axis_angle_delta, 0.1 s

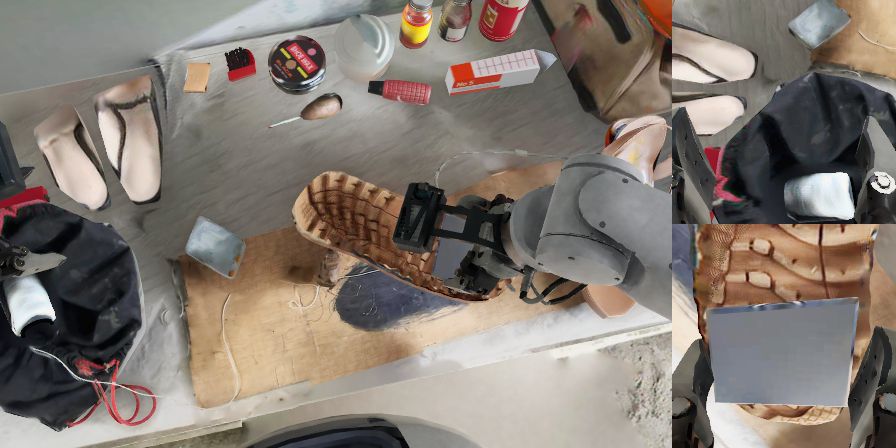R 351 -178 56, 17 30 -94, 88 -47 1, 84. L 427 253 193, 19 -69 -70, -97 -26 -1, 89. Camera 166 3 956, 26 -5 -96, -17 -99 0

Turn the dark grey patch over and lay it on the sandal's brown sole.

right position: 0.0 -0.1 -0.7; rotation: -0.22 0.95 -0.20 0.2; gripper: 4.4
left position: 0.0 0.0 0.0; gripper: 9.0
